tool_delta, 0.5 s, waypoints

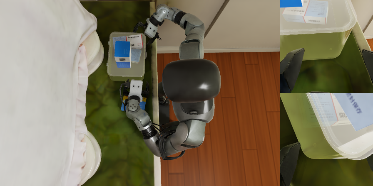R 0 900 477, -60 63 -49, -80 -43 43, 82. L -9 882 250, 13 49 86, 99 1 -15, 81. Camera 945, 0 98 22, 100 0 0

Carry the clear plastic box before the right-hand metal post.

R508492506504503495500 L518513508494506506501
